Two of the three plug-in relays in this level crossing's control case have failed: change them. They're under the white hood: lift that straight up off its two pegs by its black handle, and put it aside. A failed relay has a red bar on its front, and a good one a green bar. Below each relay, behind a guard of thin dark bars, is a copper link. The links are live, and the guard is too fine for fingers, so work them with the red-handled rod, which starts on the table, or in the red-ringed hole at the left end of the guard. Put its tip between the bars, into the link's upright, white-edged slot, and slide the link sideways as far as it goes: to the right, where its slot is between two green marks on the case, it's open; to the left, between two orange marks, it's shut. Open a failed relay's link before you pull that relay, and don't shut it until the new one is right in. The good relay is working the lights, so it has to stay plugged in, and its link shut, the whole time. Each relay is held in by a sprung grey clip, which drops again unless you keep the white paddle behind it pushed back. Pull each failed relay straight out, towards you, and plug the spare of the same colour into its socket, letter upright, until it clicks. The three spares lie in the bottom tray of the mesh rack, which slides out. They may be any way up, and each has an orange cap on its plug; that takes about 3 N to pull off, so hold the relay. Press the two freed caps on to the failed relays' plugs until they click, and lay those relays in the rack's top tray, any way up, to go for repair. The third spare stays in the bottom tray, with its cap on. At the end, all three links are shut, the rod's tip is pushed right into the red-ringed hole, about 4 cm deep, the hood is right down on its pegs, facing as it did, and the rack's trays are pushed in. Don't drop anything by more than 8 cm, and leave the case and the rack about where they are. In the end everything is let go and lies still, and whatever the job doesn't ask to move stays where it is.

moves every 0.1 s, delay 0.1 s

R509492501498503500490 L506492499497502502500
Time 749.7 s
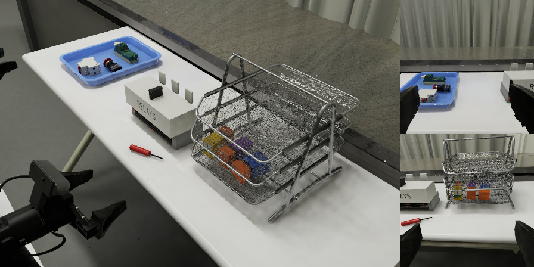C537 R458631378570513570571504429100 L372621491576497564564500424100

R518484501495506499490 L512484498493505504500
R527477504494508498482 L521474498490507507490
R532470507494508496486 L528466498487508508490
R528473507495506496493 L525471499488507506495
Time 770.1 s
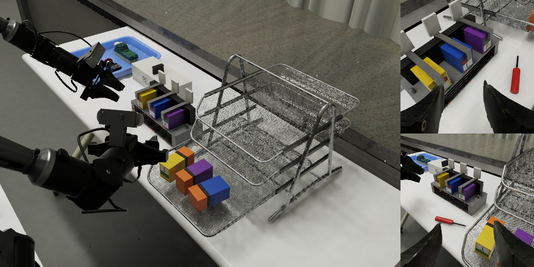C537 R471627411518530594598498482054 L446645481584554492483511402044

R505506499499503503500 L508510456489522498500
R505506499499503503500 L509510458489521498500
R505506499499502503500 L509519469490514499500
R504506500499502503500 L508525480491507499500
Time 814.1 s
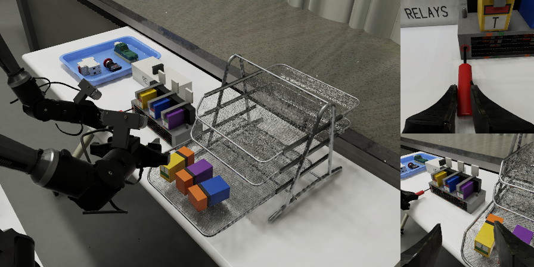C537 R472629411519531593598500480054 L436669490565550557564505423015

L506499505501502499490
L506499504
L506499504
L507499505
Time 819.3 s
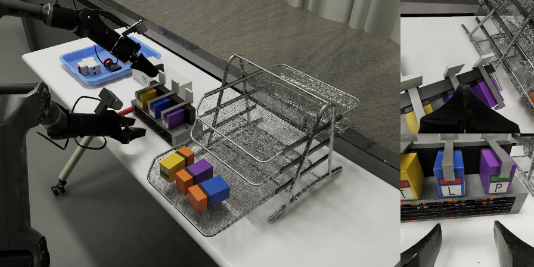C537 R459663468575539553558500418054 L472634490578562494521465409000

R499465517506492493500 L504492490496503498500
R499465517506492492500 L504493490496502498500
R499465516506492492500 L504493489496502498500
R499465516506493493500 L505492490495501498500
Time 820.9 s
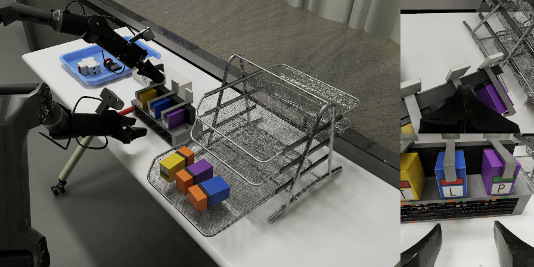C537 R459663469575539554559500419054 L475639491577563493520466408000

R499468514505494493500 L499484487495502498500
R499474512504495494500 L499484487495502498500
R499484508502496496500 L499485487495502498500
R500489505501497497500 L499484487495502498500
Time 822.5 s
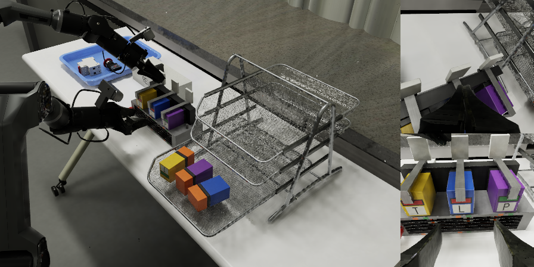C537 R460656472574534558562501421054 L475639491577563493520465408000

R499493504501498498500 L498485487496502498500
R499497502 L498485487495502498500
R499497501 L498485487495502498500
R499497501 L498485487496502498500
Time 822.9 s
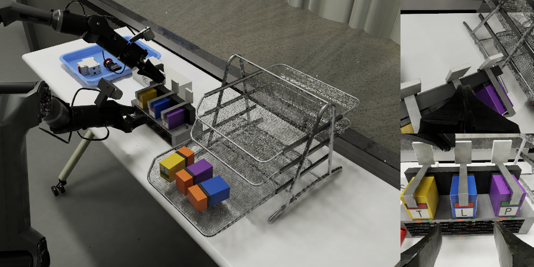C537 R459655473573533559563500422054 L475639491577563493520465408000

R499497501 L498485487496502498500
R499498501 L498485487495502498500
R499498501 L498485487495502498500
R499498501 L498485487496502498500
R499498501 L498485487496502498500
L498485487495502498500
R499498501 L498485487495502498500
R499498501 L498485487495502498500
R499498501 L498485487496502498500
L498485487496502498500
L498486489496502498500
L498486489496502498500
L498486489496502498500
L498486490496502498500
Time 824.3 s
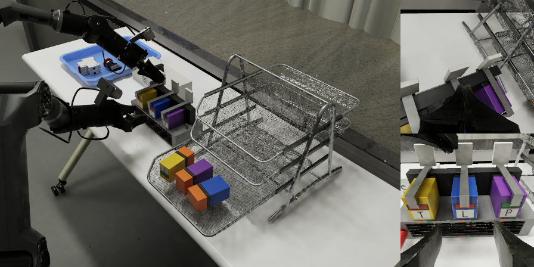C537 R459655473573532560563500422054 L476638491578563493520464409000

L498486490497502498500
L498486490497502498500
L498487490497502498500
L498486490497502498500
L498486490497502498500
L498486490497502498500
L498487490497502498500
R508502508 L505493490497502497500
R516504515 L511499491496502497500
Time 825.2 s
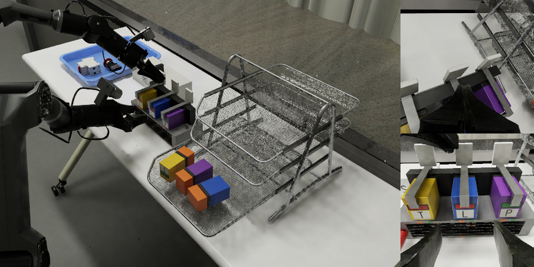C537 R459654473573532560563501422054 L476638491578562492520464409000

R521507520 L517502493496502496500
R521511518 L518502496497501496500
R516511514 L514498496497501497500
R513508512 L512493497497501497500
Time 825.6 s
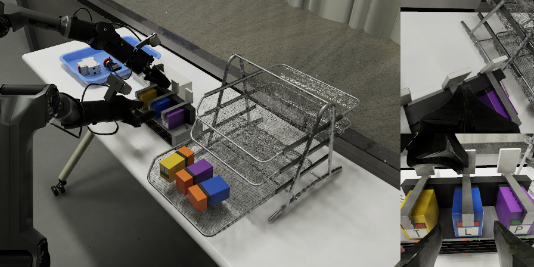C537 R465655479574531560563501422054 L480643491578562491519463409000

R511506510 L510489497497502497500
R510505509 L509488498497501497500
R508504507 L507488498497501498500
R507504507 L506488499497501498500
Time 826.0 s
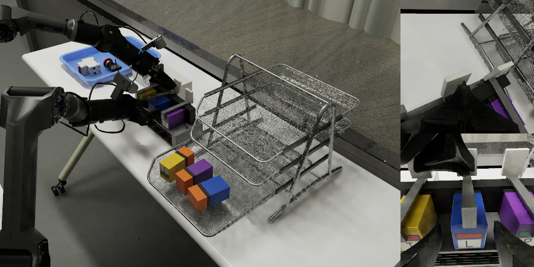C537 R468656482574531560563501422054 L484645492579561491518463409000

R507504507 L505489499497501498500
R508504507 L505489499498501498500
R508504506500499501500 L504489500498500498500
R506504504 L502488500497500498500
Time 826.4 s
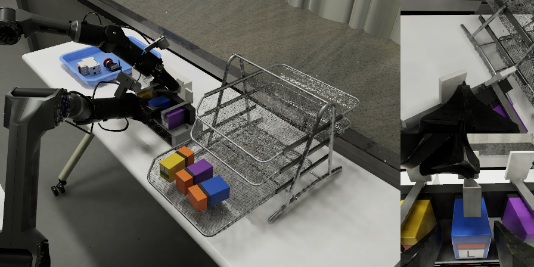C537 R470656484574531560563500422054 L486645492579561490517463409000

R503504502 L501488499497500498500
R501503502 L500488498497500498500
R501502502 L499487498497500498500
R501502502500499502466 L499487498497500498500
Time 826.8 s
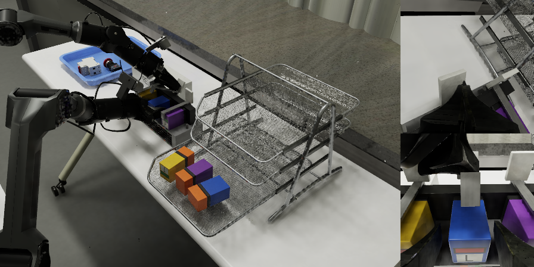C537 R471656484574531560563499423054 L486646492579561490517463409000

R501502502500499502466 L499487498497500498500
R501502502500499502479 L499487498497500498500
R500502502500499502485 L499487498497500498500
R500502502500499502485 L499488498
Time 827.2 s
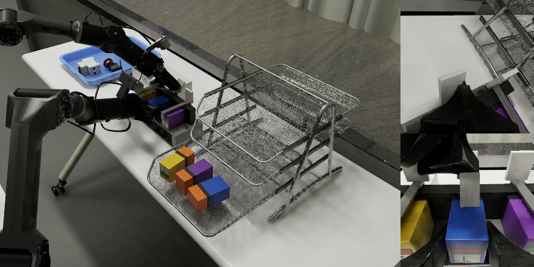C537 R471656484574531560563499423036 L486646492579561490517462409000

R501502502500499502485 L500489498
R500502502 L500490499
R500502502 L500490499
R500502502 L500490499
R500502502 L501490499
R500502502 L501490500
R500502502 L500490500
R500502502 L500490500
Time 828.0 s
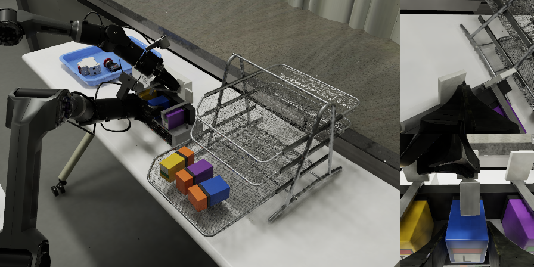C537 R471656484574531560563499423036 L486645492579560489517460410000

R500502502 L501491500
R500502502 L501491500
R500502502 L500490500
R500502502 L500490500
R500502502 L501491500
R500502502 L501491500
R500502502 L500490500
R500502502 L500490500
R500502502 L501490500
R500502502 L501491500
R500502502 L500491500
R500502502 L500490500
R500502502 L501490500
R500502502 L501491500
R500502502 L500491500
R500502502 L500490500
R500502502 L501490500
R500502502 L501491500
R494503500 L500491500
R488505498499498501490 L500491500
R479503488 L501490500
R471501478500499501490 L501491500
R463499471 L500491500
R463497468501502500490 L500490500
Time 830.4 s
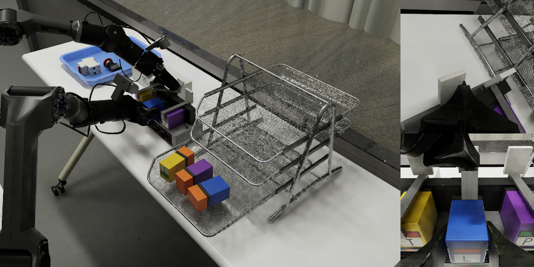C537 R466656481572533561565500424036 L486645492579560488517460410000

R472496472501503499490 L500491500
R476492470501503498490 L501491500
R478488466501503498490 L500491500
R480484465502503497490 L500490500
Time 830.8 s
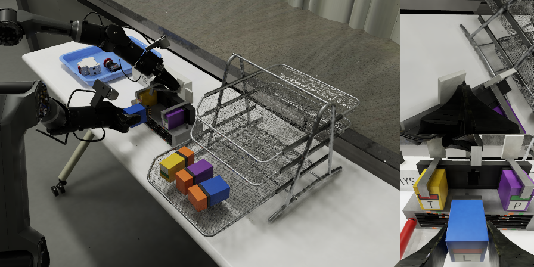C537 R455656472570534562566499425036 L486645492579560488517460410000

R497481463503501496490 L501490500
R512480462503499495490 L500491500
R523481463502498494490 L500491500
R528481465502498495490 L500491500
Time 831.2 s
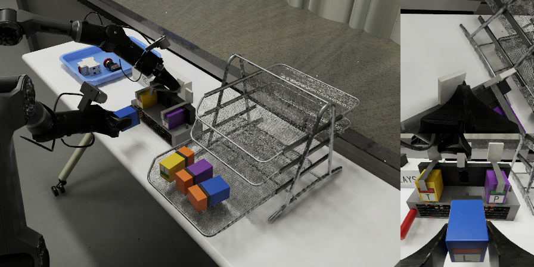C537 R452650461569533564568499427036 L486645492579560488517460410000

R528482466503498496490 L500491500
R528484466503498496490 L500491500
R519490476502499497490 L500492500
R519491477502500497490 L500494500
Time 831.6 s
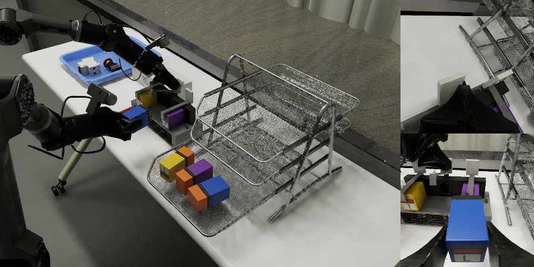C537 R461644451567529568571499430036 L486644492579560488517460410000

R522490473503500497490 L500497501
R528488467503501497490
R521492476503502498490
R521492476503502498490 L494498497
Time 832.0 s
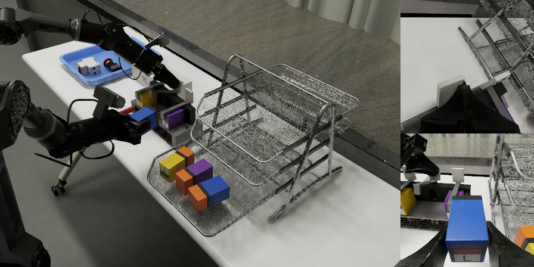C537 R467639443566527570573500432036 L486643492580559488517460410000

R523491473504503498490 L488497495501500500500
R528489467504503497490 L485497493502500501500
R521493477503503498490 L490498496
R521493477503504498490 L487491495
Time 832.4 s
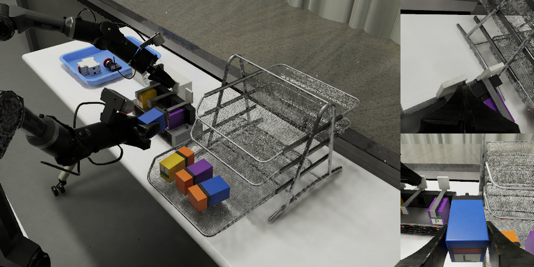C537 R474635435566524571573501432036 L482642490579560488517460410000

R524491474504505497490 L482485493
R529489467504506497490 L477481490
R522493477504505498490 L484488492
R523493478503505498490 L479493492503503503514
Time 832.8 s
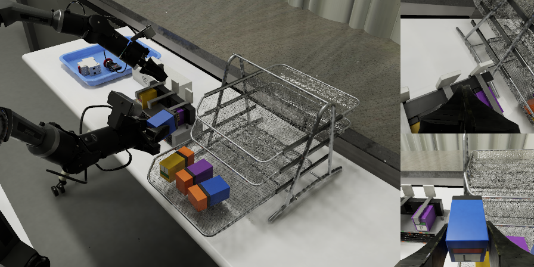C537 R480630427568520571572501431036 L477635489581558490517461410000

R527492476503506498490 L472497491504505505508
R532489471504508497490 L466497489506506507500
R538491483503507498490 L465506488508509508509
R543493497503507499490 L465518487509512510512
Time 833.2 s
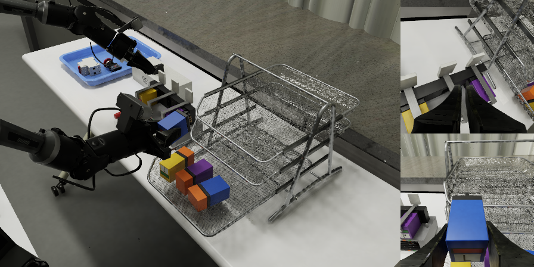C537 R488627419571517568569501428036 L468629488579560491515466407009

R542494506503506500490 L468526488509512510506
R542497516503505501490 L469530489509513511512
R541500523502504502490 L468530489509514510512
R538502526502503503490 L469529489509513510506
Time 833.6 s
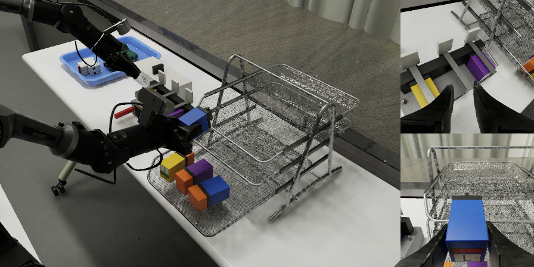C537 R499624421573518566567500426036 L458632485574567489506477403026

R538502527502503503490 L467531488509514510512
R539502527503503503490 L465532487509515511512
R535501524503504503490 L468531488507514511506
R530504520503504504490 L466533487507515511512
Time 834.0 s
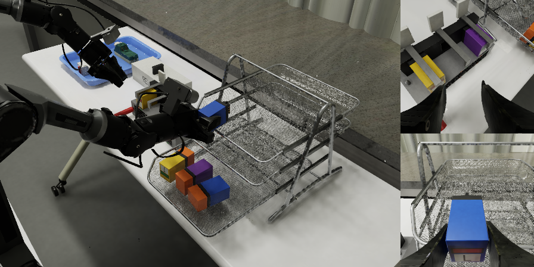C537 R509626430571523566568499427036 L448636483568572487494488401041

R526508517502504504490 L462535486507517512512
R522507511502504504490 L467533487506515511506
R520507509502504504490 L465534487505516512512
R519509509502504504490 L462536486505516512512
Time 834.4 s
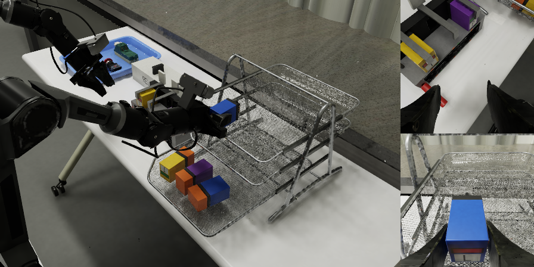C537 R515629436570529565568500427036 L438641480562577485480497402056

R516508507502504504490 L467534487504514511505
R512506503503504503490 L471531488502513511506
R509505500503504502490 L474529489501512511506
R508505499504504502490 L479527490499509510500
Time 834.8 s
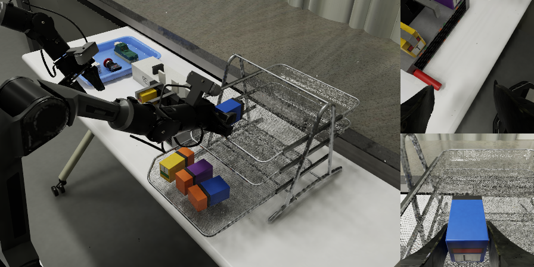C537 R518630438569532565568500427036 L429645478556581484468503405068

R508505499504504502490 L485524491498506509500
R508505499504505502521 L490521492497504508500
R508505499504505502521 L491520492497503508500
R508504499504504501515 L492520492496503508500
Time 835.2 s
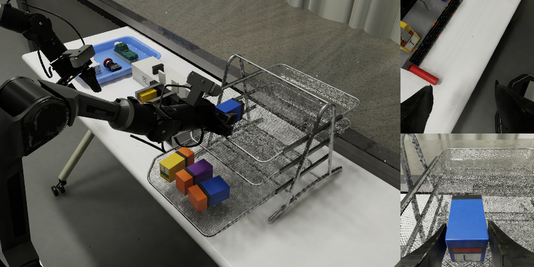C537 R518631438569532565568500427047 L427646478554582483464504407069

R507502500504504501500 L492520492496503508500
R507501500505504501500 L492521492496502508500
R507501500505504500500 L492521492496502508500
R507501500505504500500 L492521492496502508500
R507500500505504500500 L492520493496502507500
R507500500505504500500 L492520493496503507500
